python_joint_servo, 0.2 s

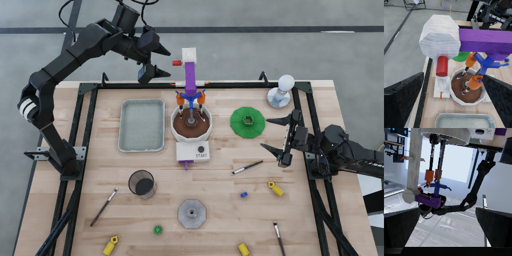R joints -14 4 3 -1 3 -10, 69 -234 196, 30 96 -2, -94 29 -18, 80. L joints 48 100 102 -50 36 33, 268 91 301, 2 -80 -60, -100 -3 1, 80. Camera -294 4 1020, 42 1 -91, 0 -100 -1
right.servo_j([-0.248, 0.075, 0.050, -0.010, 0.048, -0.182])
right.gripper.move(0.080)
left.servo_j([0.842, 1.747, 1.783, -0.876, 0.628, 0.569])
left.gripper.move(0.080)

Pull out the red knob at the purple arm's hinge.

left.servo_j([0.875, 1.777, 1.789, -0.851, 0.652, 0.587])
